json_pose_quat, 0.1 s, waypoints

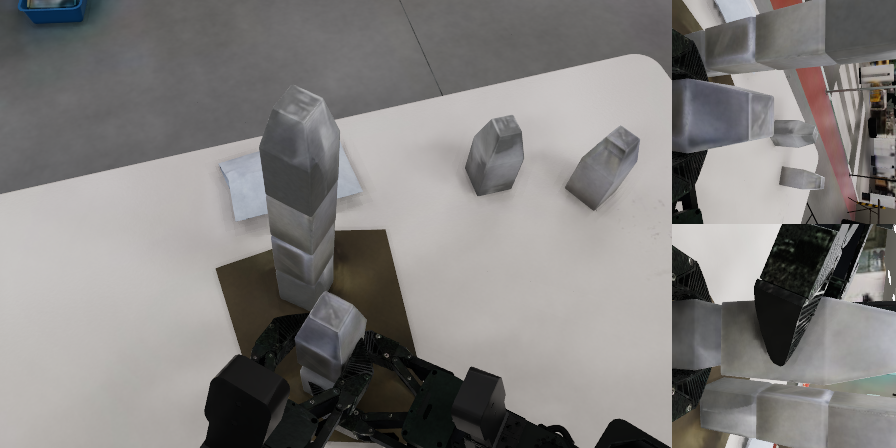R 444 -4 52, 69 68 -25, 71 -71 0, 49. L 448 -18 138, 65 -64 -42, -70 -71 -1, 48. Camera 232 42 745, 48 -14 -87, -27 -96 0
{"right": {"position": [0.444, -0.004, 0.052], "rotation": [0.233, -0.729, -0.303, -0.568], "gripper": 0.049}, "left": {"position": [0.448, -0.018, 0.138], "rotation": [0.200, 0.777, -0.324, 0.502], "gripper": 0.048}}

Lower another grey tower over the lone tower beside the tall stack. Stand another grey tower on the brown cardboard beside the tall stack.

{"right": {"rotation": [0.232, -0.731, -0.303, -0.565], "gripper": 0.038}, "left": {"position": [0.445, -0.019, 0.129], "rotation": [0.199, 0.781, -0.319, 0.498], "gripper": 0.038}}
